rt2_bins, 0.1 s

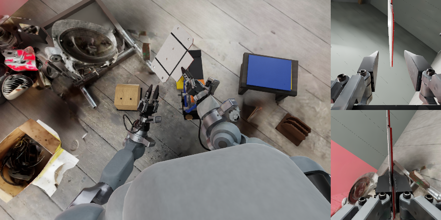R 432 -108 415, 95 23 -19, 3 -71 -71, 4. L 424 7 305, 72 -48 50, 3 -70 -71, 34. Camera 102 32 1203, 24 -5 -97, -22 -98 0

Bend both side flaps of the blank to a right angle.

0 128 129 128 128 128 128 255 128 128 128 128 128 128 170
